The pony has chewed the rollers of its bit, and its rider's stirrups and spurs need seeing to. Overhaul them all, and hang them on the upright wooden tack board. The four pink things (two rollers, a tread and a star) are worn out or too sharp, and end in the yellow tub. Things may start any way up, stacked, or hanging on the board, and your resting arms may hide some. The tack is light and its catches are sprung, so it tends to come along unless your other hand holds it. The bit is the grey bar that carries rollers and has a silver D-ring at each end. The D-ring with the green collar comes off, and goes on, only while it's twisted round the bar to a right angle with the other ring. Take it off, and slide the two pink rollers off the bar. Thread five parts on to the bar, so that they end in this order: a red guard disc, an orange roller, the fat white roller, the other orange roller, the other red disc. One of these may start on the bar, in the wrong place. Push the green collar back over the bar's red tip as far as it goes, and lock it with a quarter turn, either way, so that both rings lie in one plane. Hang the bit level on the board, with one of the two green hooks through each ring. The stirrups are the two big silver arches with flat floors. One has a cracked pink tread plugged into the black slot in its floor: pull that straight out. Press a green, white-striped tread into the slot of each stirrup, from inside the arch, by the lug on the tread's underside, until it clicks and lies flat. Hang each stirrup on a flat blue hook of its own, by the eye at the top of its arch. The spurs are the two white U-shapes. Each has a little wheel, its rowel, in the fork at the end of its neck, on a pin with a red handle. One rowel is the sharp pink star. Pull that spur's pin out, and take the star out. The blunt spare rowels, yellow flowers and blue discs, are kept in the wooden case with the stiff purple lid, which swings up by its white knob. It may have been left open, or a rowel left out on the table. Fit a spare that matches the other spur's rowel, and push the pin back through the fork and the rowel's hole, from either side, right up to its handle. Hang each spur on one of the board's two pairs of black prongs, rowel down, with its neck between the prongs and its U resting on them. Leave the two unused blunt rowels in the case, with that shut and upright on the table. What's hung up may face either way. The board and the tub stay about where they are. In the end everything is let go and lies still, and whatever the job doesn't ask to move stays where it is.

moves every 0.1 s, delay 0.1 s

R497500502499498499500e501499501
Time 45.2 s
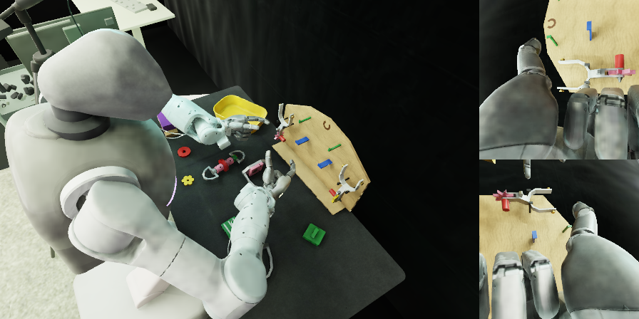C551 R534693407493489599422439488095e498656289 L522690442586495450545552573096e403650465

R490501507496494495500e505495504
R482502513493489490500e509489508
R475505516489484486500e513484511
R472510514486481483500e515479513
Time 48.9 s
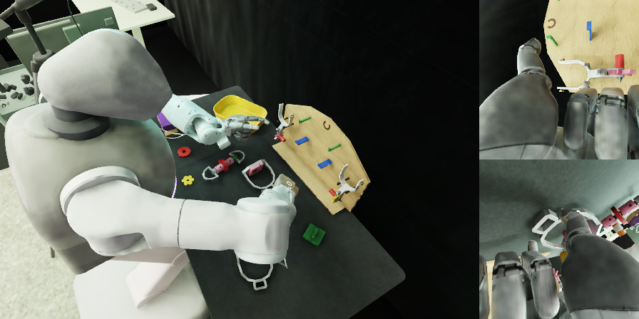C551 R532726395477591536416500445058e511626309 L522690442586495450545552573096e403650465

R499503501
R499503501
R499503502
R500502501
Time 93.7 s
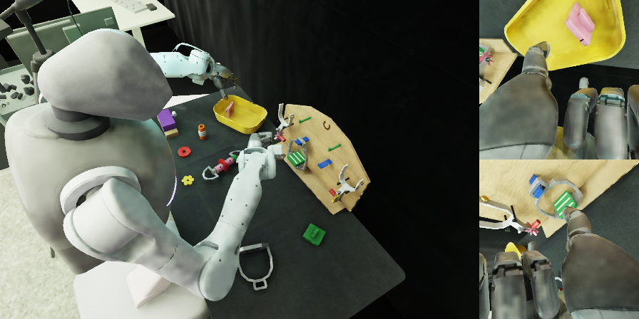C551 R535687416580533550552503414066e480679303 L488698511517598491542501591072e385638473

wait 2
R501501499e500500499
R502502497499500498500e500500498
R504504494498501496500e500500496
R506506492497501495500e500499494
R508508489495501494500e500499493
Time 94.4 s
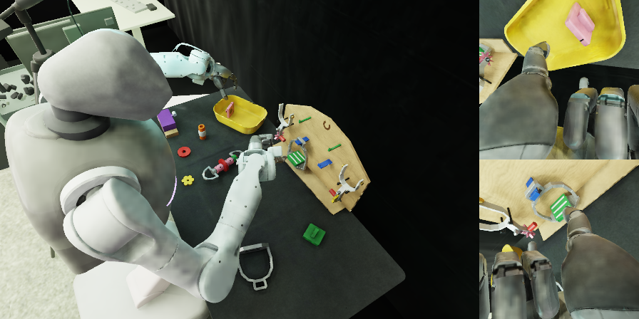C551 R537688414582531548551499414066e480679302 L488698511517598491542501591072e385638473

R509509486494501493500e499499491
R510510483493501491500e499499488
R511511480492501489500e499498486
R512512478491501489500e499497485
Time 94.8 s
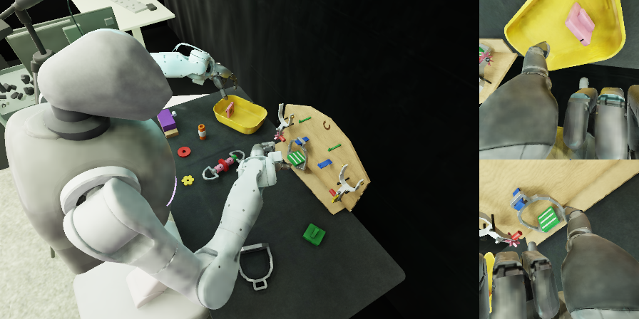C551 R541692407587525544548484414066e480678298 L488698511517598491542501591072e385638473

R513512476490501488500e499497484
R513511474490500486500e499496483
R513511473488499485500e499495482
R513511472487499485500e499494482
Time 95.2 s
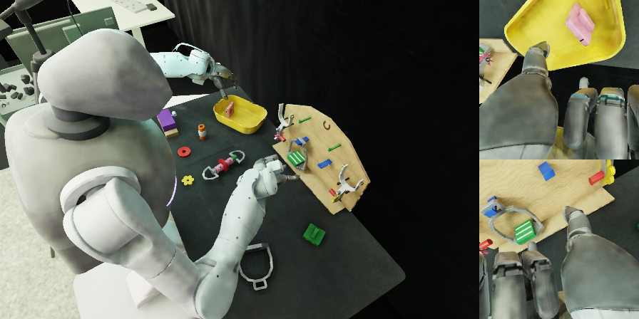C551 R547697396591513540541461418066e479677291 L488698511517598491542501591072e385638473

R511510470486499484500e498493481
R510510469485498483500e498492480
R509508469484496483500e498491479
R508507469483495483500e498490479
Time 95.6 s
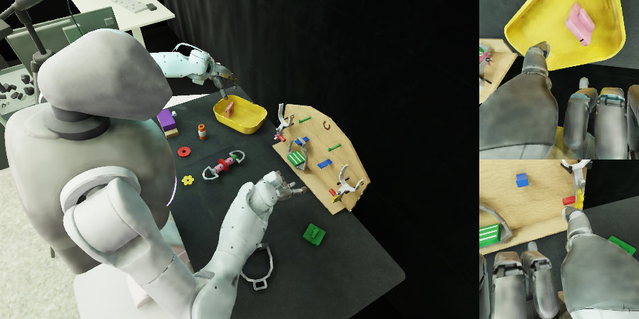C551 R552701383591499541530435430066e478673282 L488698511517598491542501591072e385638473

R507507470482495483500e498488479
R505506470481494483500e499487479
R503505470481493483500e498486479
R501505471480492482500e498485479
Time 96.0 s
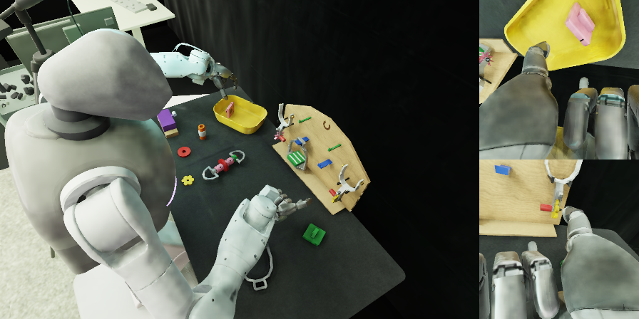C551 R555704369585487550514412454066e478668273 L488698511517598491542501591072e385638473

R499504473479491482500e498483480
R497504474478490484500e498482480
R496505474478489484500e498481481
R494505475478488484500e499480482
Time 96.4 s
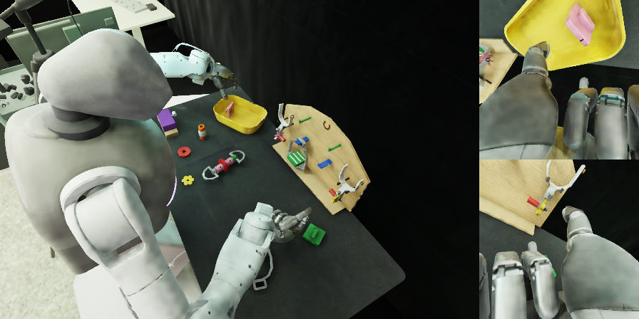C551 R554705357573485567492401486066e477661264 L488698511517598491542501591073e385638473

R492505477477488484500e499479483
R491506477477487485500e499478485
R490506478477486486500e499477485
R489506479477486485500e500477487
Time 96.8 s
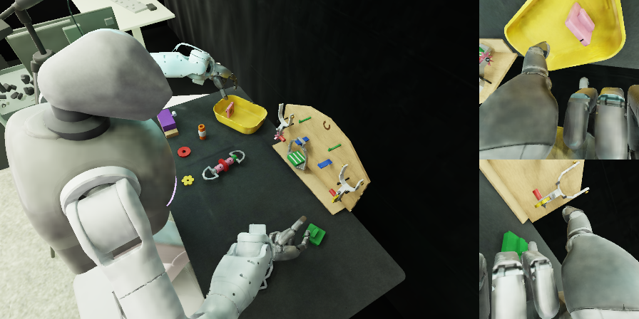C551 R551707347555496583468407516066e476651257 L488698511517598491542501591073e385638473

R487507479477486486500e501476489
R486507479477486487500e501476490
R486507479477485487500e500476491
R485508479477485488500e501476492
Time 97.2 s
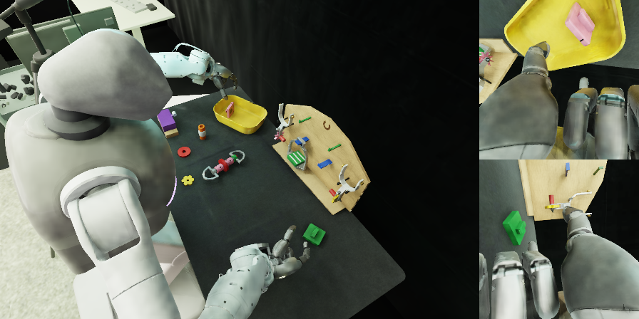C551 R545710339536517592443426537066e476641252 L488698511517598491542501591073e385638473

R485508479478485489500e502475494
R485507479479484489500e502476496
R485507479480484489500e502476497
R485507480481484490500e502478498
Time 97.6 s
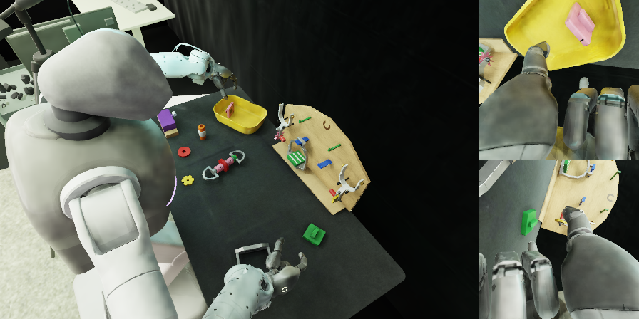C551 R538713330519543588422452540066e477630250 L488698511517598491542501591073e385638473

R486505481481484490500e502478499
R486505480482485491500e502478500
R486505480483485492500e503478502
R486504481484485492500e504479503
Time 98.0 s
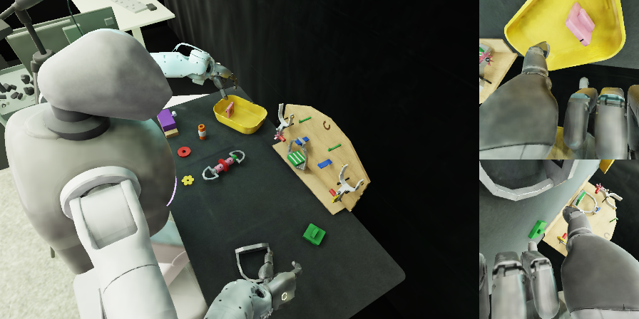C551 R532716322508562578409472531066e478622249 L488698511517598491542501591073e385638473

R486504482485485493500e503481503
R487503483486486493500e503483503
R488502484488487494500e503483504
R489502485489487495500e503485504
